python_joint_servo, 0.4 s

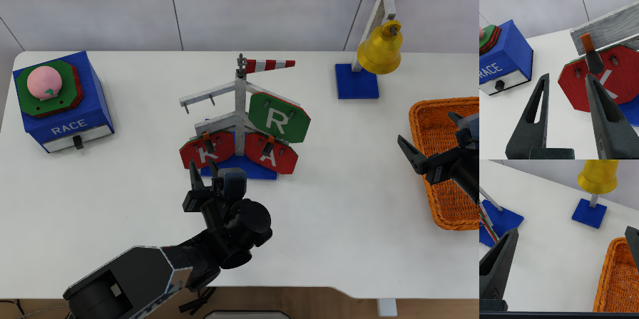R joints -5 86 -52 -8 27 -12, 372 -290 308, 85 38 -37, 41 -91 1, 96. L joints -55 123 -52 -39 70 -6, 362 90 181, 93 31 -17, 23 -89 -40, 34. Camera 39 25 1035, 36 0 -93, -1 -100 0
right.servo_j([-0.084, 1.496, -0.906, -0.141, 0.475, -0.208])
right.gripper.move(0.096)
left.servo_j([-0.954, 2.140, -0.915, -0.683, 1.226, -0.110])
left.gripper.move(0.034)

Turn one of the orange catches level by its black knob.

right.servo_j([-0.057, 1.136, -0.431, -0.366, 0.434, -0.133])
right.gripper.move(0.097)
left.servo_j([-0.908, 2.321, -1.015, -0.922, 1.212, 0.026])
